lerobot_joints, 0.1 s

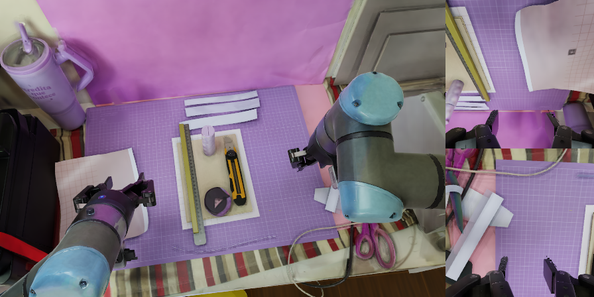R joints 82 -94 132 -137 -89 -12, 431 -227 111, 14 1 -99, -7 100 0, 46. L joints 27 -112 155 -158 -51 -54, 408 168 161, 71 0 -71, 0 100 0, 60. Camera 149 2 779, 45 -5 -89, -10 -100 0
{"right_j1.pos": 81.8, "right_j2.pos": -93.8, "right_j3.pos": 132.0, "right_j4.pos": -136.8, "right_j5.pos": -88.9, "right_j6.pos": -11.6, "right_grip.pos": 52, "left_j1.pos": 26.8, "left_j2.pos": -111.7, "left_j3.pos": 154.8, "left_j4.pos": -158.3, "left_j5.pos": -51.0, "left_j6.pos": -53.5, "left_grip.pos": 69}

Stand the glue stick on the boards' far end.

{"right_j1.pos": 81.8, "right_j2.pos": -93.8, "right_j3.pos": 132.0, "right_j4.pos": -136.8, "right_j5.pos": -88.9, "right_j6.pos": -11.6, "right_grip.pos": 53, "left_j1.pos": 26.8, "left_j2.pos": -112.2, "left_j3.pos": 155.2, "left_j4.pos": -158.0, "left_j5.pos": -51.1, "left_j6.pos": -53.6, "left_grip.pos": 69}
